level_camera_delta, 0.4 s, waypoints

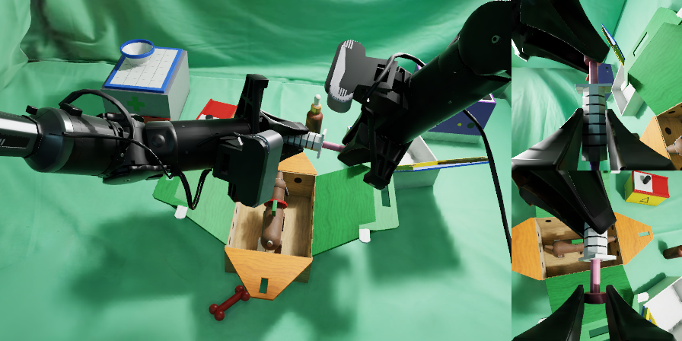R 132 359 422, -39 85 35, 31 -23 92, 18. L 61 363 441, 88 23 41, -13 96 -26, 20. Camera 575, 2 69 72, 100 -4 0

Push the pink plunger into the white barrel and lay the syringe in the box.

R478499509501501502482 L499500501500500500480
